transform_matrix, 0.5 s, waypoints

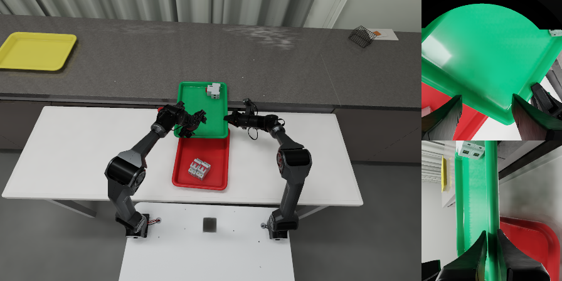R 470 -84 119, 38 81 -44, 0 -48 -88, 11. L 387 53 171, 35 -30 -89, 58 -67 45, 63. Camera -140 9 1001, 48 -1 -87, 1 -100 2
right matrix: 0.924 -0.002 0.383 0.470 -0.338 -0.475 0.813 -0.084 0.180 -0.880 -0.439 0.119; gripper: 0.011
left matrix: 0.734 0.584 0.346 0.387 0.676 -0.675 -0.296 0.053 0.061 0.451 -0.890 0.171; gripper: 0.063

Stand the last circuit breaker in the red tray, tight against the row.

right matrix: 0.923 -0.005 0.385 0.471 -0.341 -0.476 0.811 -0.086 0.180 -0.879 -0.441 0.118; gripper: 0.000
left matrix: 0.758 0.431 0.490 0.425 0.587 -0.779 -0.223 0.046 0.285 0.457 -0.843 0.183; gripper: 0.064
